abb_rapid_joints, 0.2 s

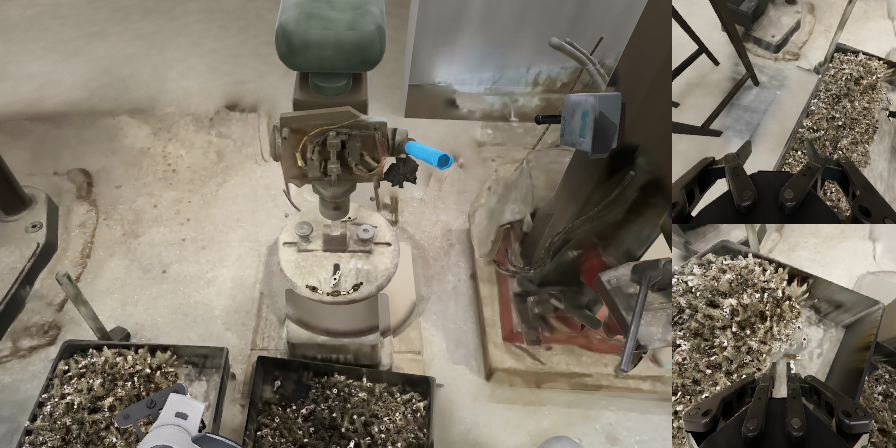R joints -74 -49 119 -89 24 135 42, 447 161 231, 49 5 -87, 12 -99 0, 18. L joints 6 -65 6 -163 1 125 7, 342 535 372, 45 -1 -89, 3 -100 2, 88. Camera 15 -9 1259, 60 -26 -76, -40 -92 0
T_ROB_R: MoveAbsJ [-73.7,-49.3,119.4,-89.0,24.4,134.8,42.0], vmax, fine, tool0;
T_ROB_R: g_MoveTo 18.4;
T_ROB_L: MoveAbsJ [5.5,-64.6,5.8,-163.2,1.3,124.7,6.9], vmax, fine, tool0;
T_ROB_L: g_MoveTo 87.8;

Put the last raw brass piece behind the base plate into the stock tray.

T_ROB_R: MoveAbsJ [-72.2,-46.5,116.4,-87.5,23.0,130.4,41.5], vmax, fine, tool0;
T_ROB_R: g_MoveTo 19.0;
